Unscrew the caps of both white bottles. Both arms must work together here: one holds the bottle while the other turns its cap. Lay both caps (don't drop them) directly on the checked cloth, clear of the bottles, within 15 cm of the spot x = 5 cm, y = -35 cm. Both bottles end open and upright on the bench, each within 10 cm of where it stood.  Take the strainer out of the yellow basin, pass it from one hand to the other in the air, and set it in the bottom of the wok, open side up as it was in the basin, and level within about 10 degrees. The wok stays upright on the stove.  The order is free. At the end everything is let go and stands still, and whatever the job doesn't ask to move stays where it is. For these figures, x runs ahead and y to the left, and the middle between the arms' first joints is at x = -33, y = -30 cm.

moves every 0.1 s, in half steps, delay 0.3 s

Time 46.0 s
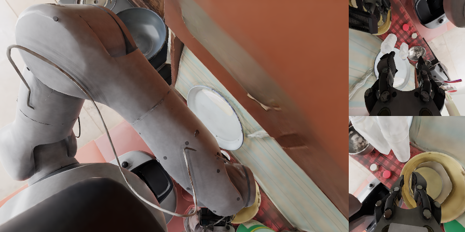C576 R550695227517564575597505474019e497654113 L525644243501600498400501501054e469551291

R498518499 L536482495491496489495
R500508500500500500481 L536484492492496488493
R497504500500500500481 L535486490492496488495e497492495
R499502502500500500492 L534488485491498486493e497492492
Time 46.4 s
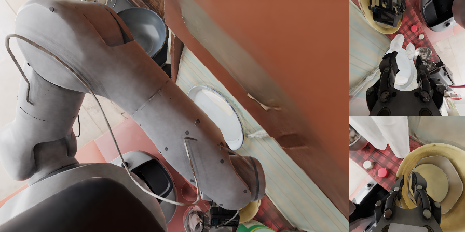C576 R550701227517564575596505474019e496654114 L532640243509599493400509498042e468551293

L536488492493498486495
L533492486492496488500
L533492483491496486500
R500478500505496494496 L531494479491498486500
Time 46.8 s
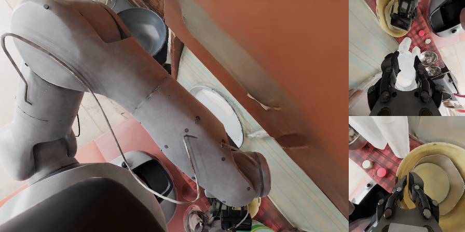C576 R550702227517564575597505474004e496654114 L539637241518598488402518496033e468551293

R500454500509492487496 L531496477491496486500e502496491
R501442498510490482496 L531498474491496486500e502492486
R500442497510490482497 L530500478492498485500
R498448493510490479497 L528502474492498485500
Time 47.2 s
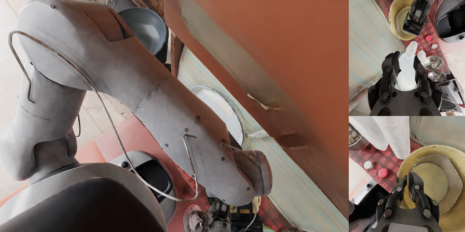C576 R550697227517561578597502477004e496653113 L546636237528594482404527491033e468552294

R497454492512488476497 L525506471491496486500
R492462488514486475497 L524508463489498485500
R490468484515486473497 L523508462489498485500e510502485
R489472480515484473497 L521510460489498485500e511500481
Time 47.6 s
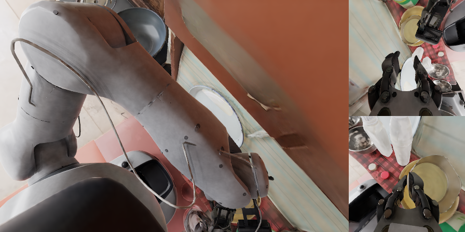C576 R550686227519551584598489485004e494648108 L552635233540589478408538486033e470552292

R487476478516484472497 L524510466492498485500
R488478477515486471497 L523512464492498485500
R487478478514486472497 L521514463490496484500
R490478481514486475497 L519512463491498486500
